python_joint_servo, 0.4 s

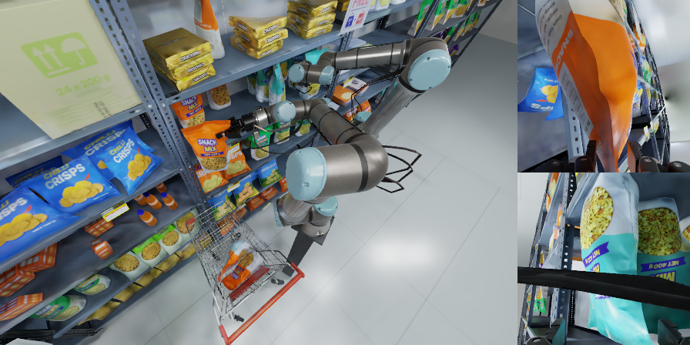R joints 99 -101 119 -102 -162 96, 393 -366 252, 12 -94 -31, 99 12 0, 87. L joints 41 -104 121 -69 -13 -119, 504 328 231, 64 75 -18, -73 67 17, 33. Camera 5 788 844, 32 -50 -81, -84 -54 0
right.servo_j([1.729, -1.769, 2.078, -1.772, -2.827, 1.679])
right.gripper.move(0.087)
left.servo_j([0.720, -1.812, 2.118, -1.213, -0.223, -2.074])
left.gripper.move(0.033)

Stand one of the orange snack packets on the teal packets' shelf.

left.servo_j([0.694, -1.841, 2.113, -1.171, -0.189, -2.086])
left.gripper.move(0.000)
